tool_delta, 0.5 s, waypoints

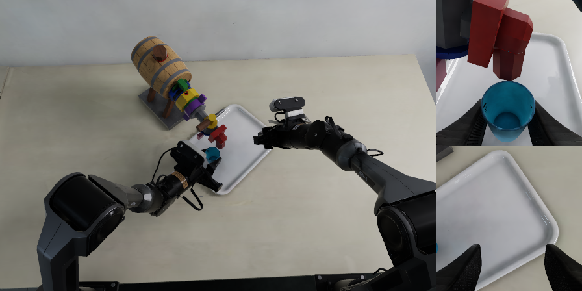R 141 748 399, -34 82 47, 93 23 28, 58. L -21 799 356, 57 45 68, 77 -1 -64, 38. Camera 857, 0 90 44, 100 0 0

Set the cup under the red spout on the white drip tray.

R500500500500500500499 L503498528500497500485
